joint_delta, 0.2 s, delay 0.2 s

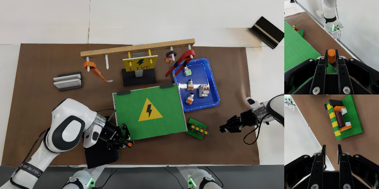R joints -27 2 5 -123 22 84 -67, 370 -440 143, -45 58 -68, 44 -52 -73, 24. L joints -44 -9 19 -134 -55 98 126, 312 64 219, -50 -71 -50, -81 58 0, 18. Camera 454 18 866, 15 -2 -99, 0 -100 2

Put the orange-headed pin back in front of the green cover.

R500500500500500500500556 L500499499498497505498527
